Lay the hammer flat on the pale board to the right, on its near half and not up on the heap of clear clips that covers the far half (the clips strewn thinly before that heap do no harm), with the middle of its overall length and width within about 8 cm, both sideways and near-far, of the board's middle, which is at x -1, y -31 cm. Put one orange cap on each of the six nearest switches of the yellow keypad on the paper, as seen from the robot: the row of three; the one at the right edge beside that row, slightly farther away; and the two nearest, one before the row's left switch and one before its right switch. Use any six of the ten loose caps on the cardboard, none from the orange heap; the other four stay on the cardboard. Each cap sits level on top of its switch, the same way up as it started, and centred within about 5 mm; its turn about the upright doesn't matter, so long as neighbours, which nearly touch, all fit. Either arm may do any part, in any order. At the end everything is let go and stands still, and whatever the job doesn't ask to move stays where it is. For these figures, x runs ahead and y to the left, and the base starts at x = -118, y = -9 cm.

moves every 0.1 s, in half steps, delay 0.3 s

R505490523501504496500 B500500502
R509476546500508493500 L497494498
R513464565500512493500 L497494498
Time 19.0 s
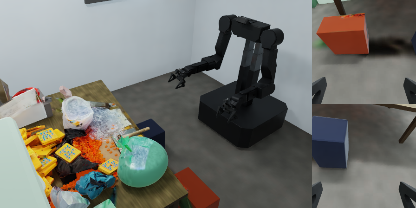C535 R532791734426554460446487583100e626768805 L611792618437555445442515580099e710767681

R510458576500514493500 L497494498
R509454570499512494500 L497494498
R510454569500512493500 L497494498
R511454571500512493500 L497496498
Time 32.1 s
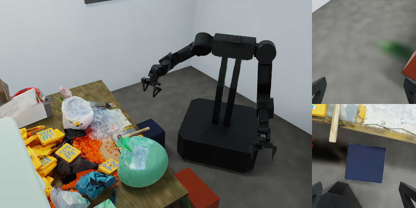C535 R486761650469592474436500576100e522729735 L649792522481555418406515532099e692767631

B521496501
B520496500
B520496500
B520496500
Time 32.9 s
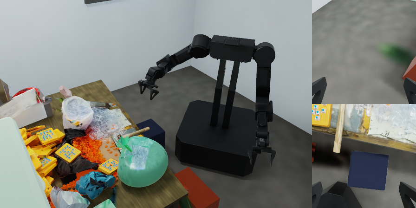C535 R481761641469592474436500576100e517729726 L644792513481555418406515531099e687767622

B521497500
B521496500
B521496501
B521496500
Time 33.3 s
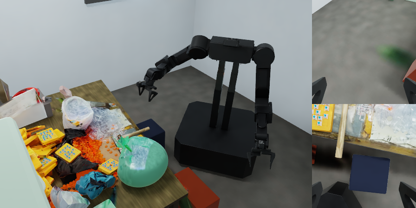C535 R479761637469592474436500576100e515729722 L642792509481555418406515531099e685767618

B520496500
B520496500
B520496500
B520497500
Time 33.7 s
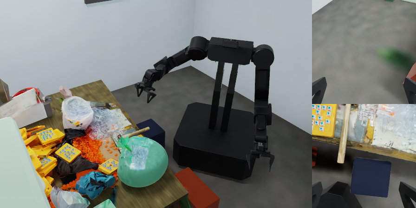C535 R476761632469592474436500576100e512729717 L639792504481555418406515531099e682767613

B520497500
B520497500
B521496500
B521496500
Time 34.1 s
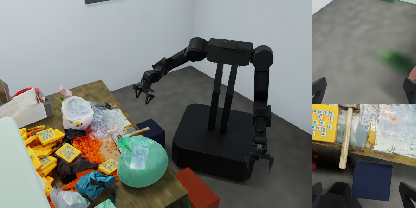C535 R474761628469592474436500576100e510729713 L637792500481555418406515531099e680767609

B521496500
B521496500
B520496500
B520496500
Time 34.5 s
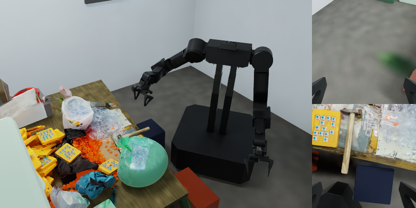C535 R472761624469592474436500576100e508729709 L635792496481555418406515531099e678767605

B520497500
B520497500
B520497500
B520496500
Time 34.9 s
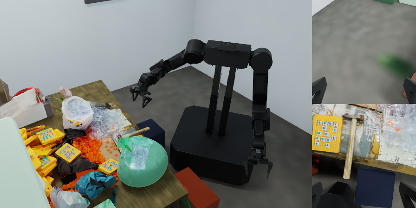C535 R469761619469592474436500576100e505729704 L632792491481555418406515531099e675767600

B520496500
B521496500
B521496500
B521496500
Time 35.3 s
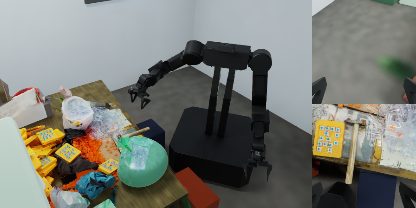C535 R467761615469592474436500576100e503729700 L630792487481555418406515531099e673767596

B521496500
B520497500
B520497500
B520497500
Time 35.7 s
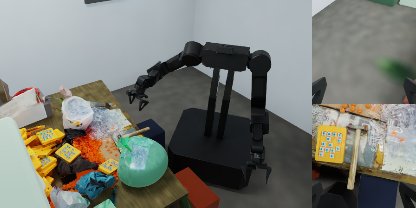C535 R464761611469592474436500576100e500729696 L627792482481555418406515531099e670767591

B520496500
B521496500
B521496500
B521496501
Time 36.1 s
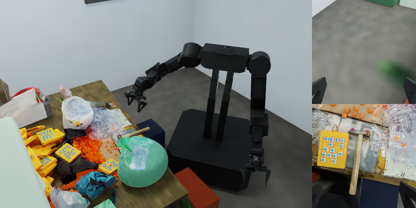C535 R462761607469592474436500576100e498729692 L625792478481555418406515531099e668767588

B520496500
B520496500
B520497500
B515498500
